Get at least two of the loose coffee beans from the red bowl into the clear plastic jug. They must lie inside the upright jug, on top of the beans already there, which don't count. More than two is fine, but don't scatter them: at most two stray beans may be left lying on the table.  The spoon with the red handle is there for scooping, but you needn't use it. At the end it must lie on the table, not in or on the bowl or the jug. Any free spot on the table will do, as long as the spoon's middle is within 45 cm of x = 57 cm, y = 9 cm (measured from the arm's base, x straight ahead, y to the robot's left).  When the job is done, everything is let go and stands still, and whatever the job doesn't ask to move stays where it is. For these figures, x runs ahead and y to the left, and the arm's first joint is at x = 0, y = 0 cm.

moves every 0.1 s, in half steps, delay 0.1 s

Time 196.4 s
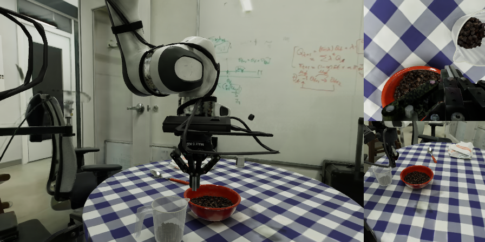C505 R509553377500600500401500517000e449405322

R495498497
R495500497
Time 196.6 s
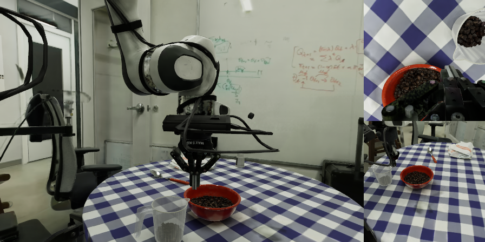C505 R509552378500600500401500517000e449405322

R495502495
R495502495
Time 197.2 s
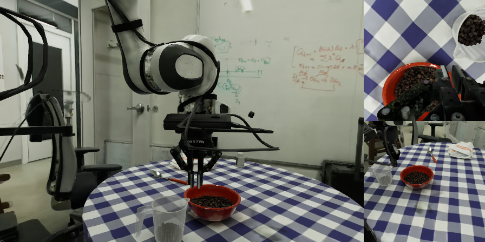C505 R510551379500600500401500516017e449405322

R551516564499500502540
R542520553499502502540
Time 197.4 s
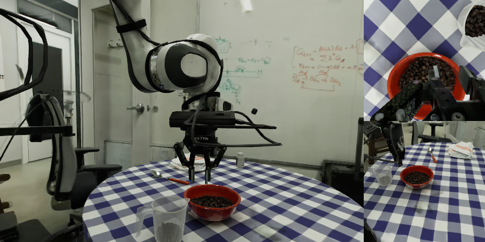C505 R514550383501600501401501516036e450405324

R533532543499502502540
R525538535499502502539
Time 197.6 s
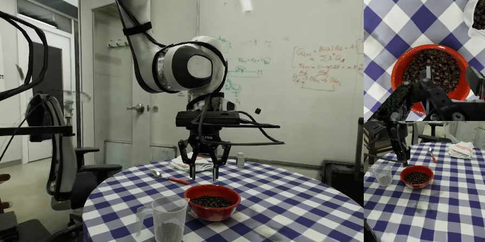C505 R516551386501600501401501515054e452407326

R520540530499502502529
R517536529499504502520
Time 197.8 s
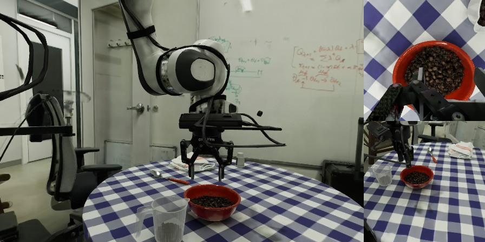C505 R518552387501600500401501515073e454408328

R517534529500504502510
R517532527
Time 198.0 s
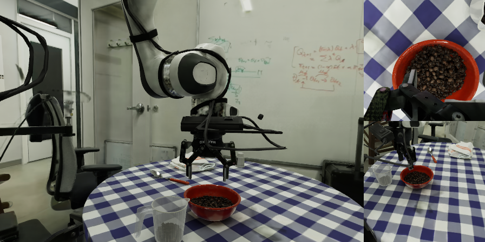C505 R518554388500600500401500515087e456409330

R515530527
R515530527
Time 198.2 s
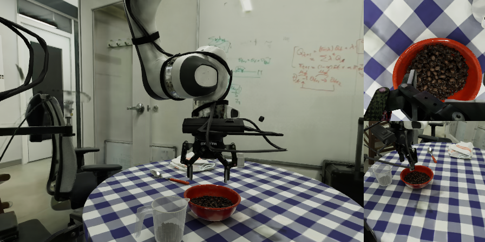C505 R519555389500600499401500515088e457410331

R513526526
R510522522
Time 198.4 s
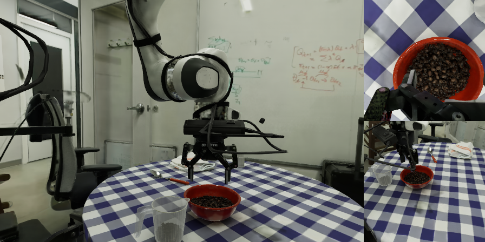C505 R520556389500600499401500515088e458410332

R507520521
R507516519
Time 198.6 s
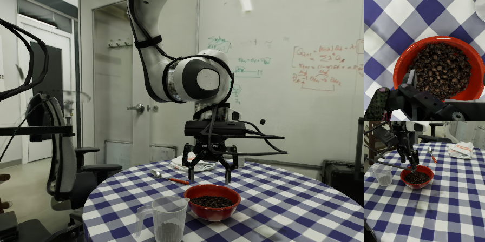C505 R520557390500600499401500515088e458411332

R507516519
R507516519
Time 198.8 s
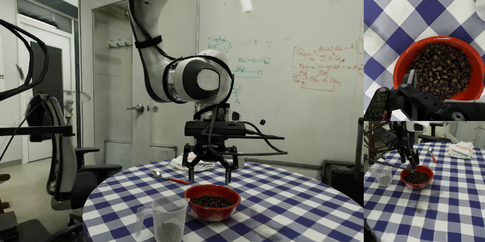C505 R520557390500600499401500515088e458411332

R505514519
R503512514
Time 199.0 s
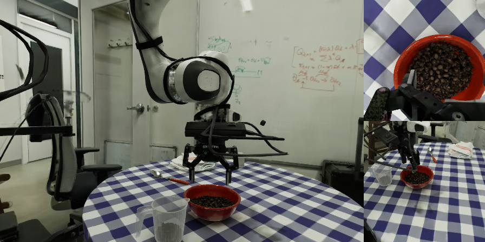C505 R520557391500600499401500516088e459412333

R502508508
hold
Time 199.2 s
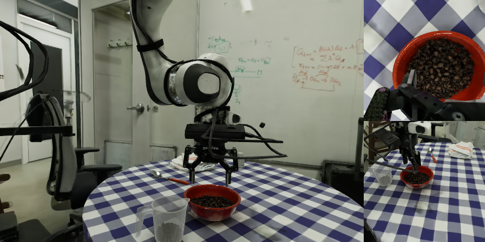C505 R521558392500600500401500516088e460412334

hold
R501496498
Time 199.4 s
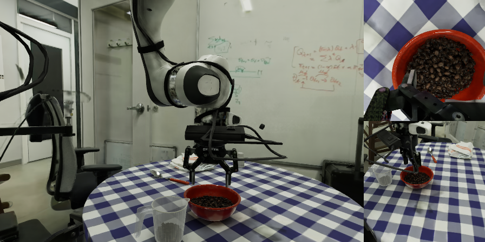C505 R521559392500600500401500517088e460413334

R500496498
R500496498
R499496496
R499496496
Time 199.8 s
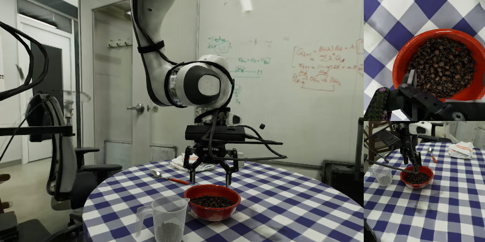C505 R521559392500600500401500517088e460413334

R500496498
R498496499
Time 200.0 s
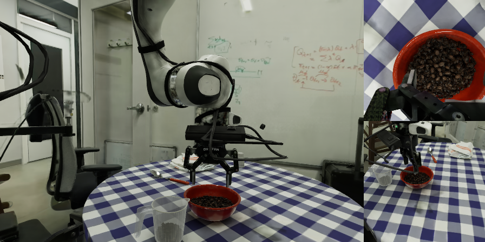C505 R521559392500600500401500517088e460413334

R498496499
R498496499
R498496499
R499496496
R497498497
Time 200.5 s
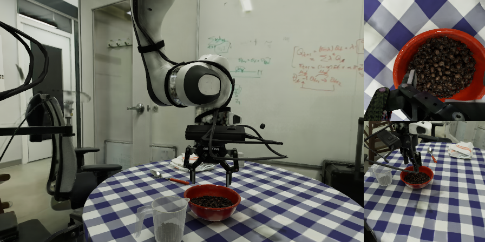C505 R521559392500600500401500517088e460413334

R497498497
R497500497
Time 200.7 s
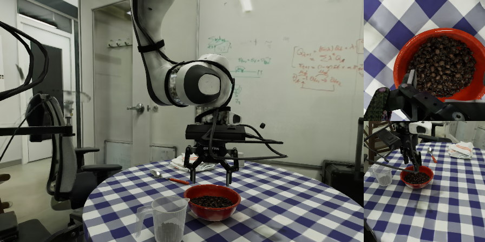C505 R521559393500600501401500517088e460413334

R497500495
R500516484498496500460
R506530474498492500460
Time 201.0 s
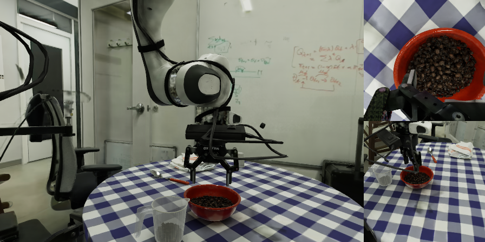C505 R521559392500600501401500517087e460413334

R506528476500492500460
R510538483500492498460
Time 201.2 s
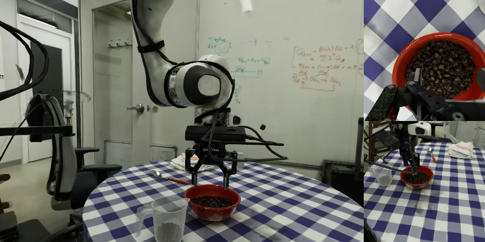C505 R521560391499600500401499516071e460413334

R510544491501492498460
R510548498501492498466
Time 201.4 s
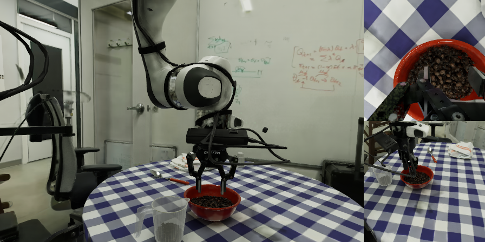C505 R521561389499600500401499516051e461413334

R510548500500492498475
R511544501500492498485
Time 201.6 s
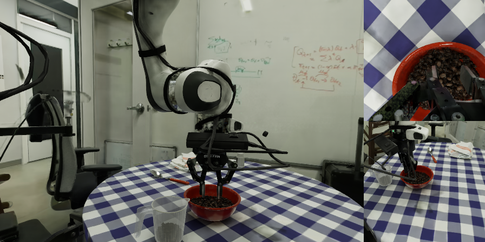C505 R521564388500600500401500515031e462414335

R511538503500492498495
R514530505501492498500
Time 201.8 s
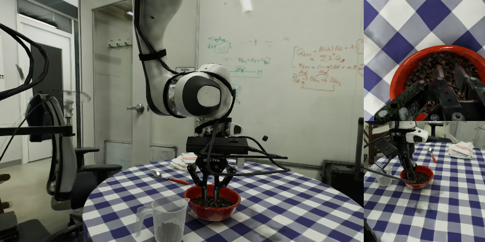C505 R521566388499600500401499514021e463415336

R514530505501494498500
R514530505501494498500
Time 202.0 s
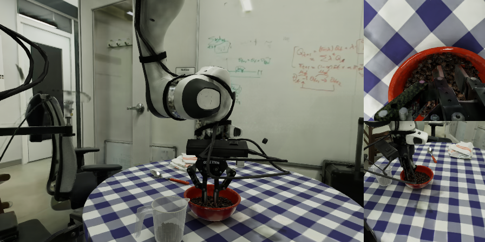C505 R521567388499600500401499513021e464415336

R512532505
R512528507
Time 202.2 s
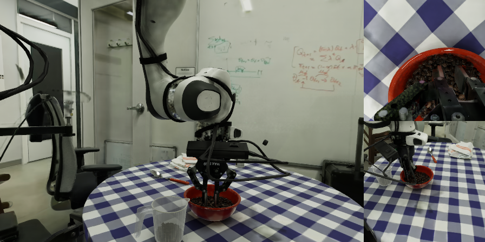C505 R521568387500600500401500513021e465416337

R512522507
R512518507
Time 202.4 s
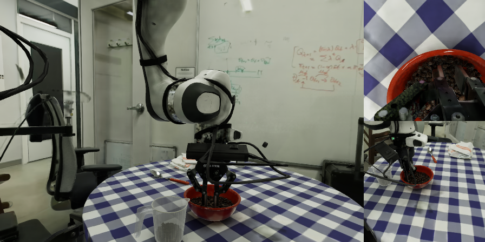C505 R521569387500600500401500513021e465416337

R514516507
R514514507
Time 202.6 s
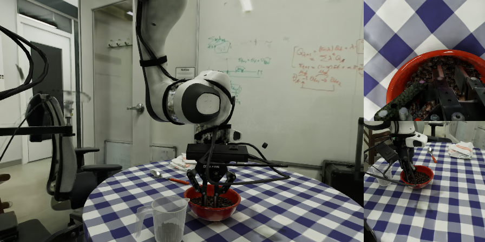C505 R521569387500600500401500513021e465417337

R514514507
R512514507
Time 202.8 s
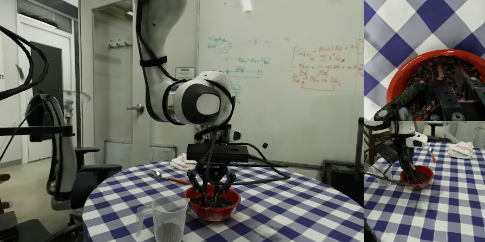C505 R521570387500600500401500512021e466417337

R510512506
R507508504
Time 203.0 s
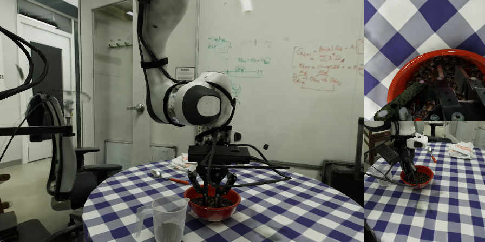C505 R521570388500600500401500512021e466417338

R505502503
hold
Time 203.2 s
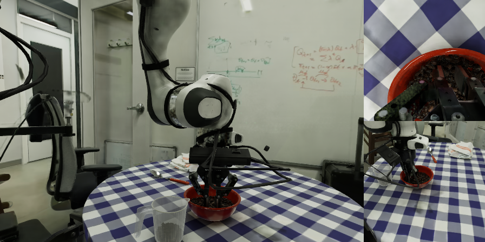C505 R522572388500600500401500511021e467418338

hold
R498496499
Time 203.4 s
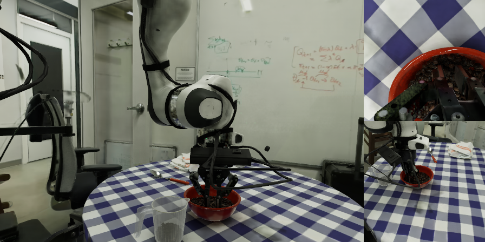C505 R522572388500600500401500511021e467419339

R498498499
R498498499
R497498497
R497498497
R497498497
R496498499
R496504499
R496510499
R497514497
R497518497
R498524499
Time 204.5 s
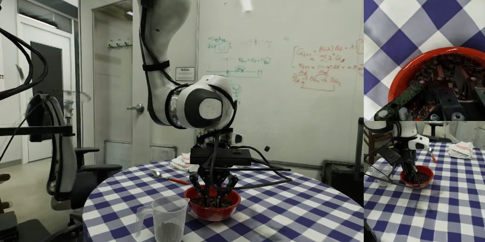C505 R522572388500600500401500511021e467419339

R500520500
R500516502
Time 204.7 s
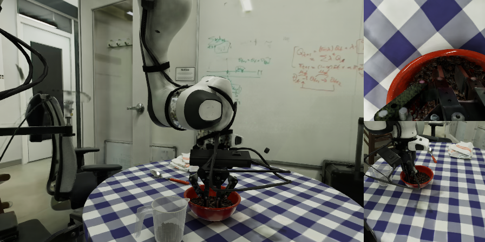C505 R522573388500600500401500511021e468419339

R500514500
R500512500
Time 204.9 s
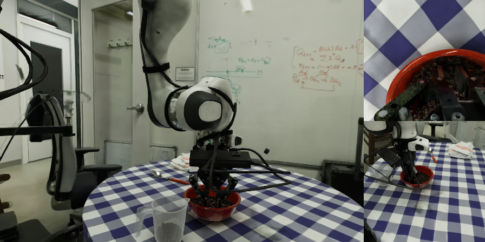C505 R522573388500600500401500511021e468419339

R500512500
R500510498
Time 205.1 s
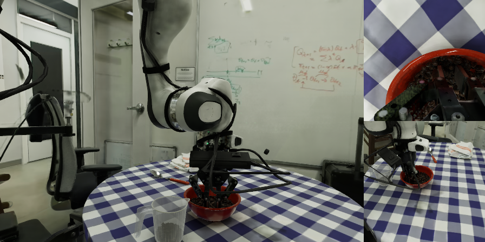C505 R522574389501600501401501510021e468420339

R500508498
R500506498
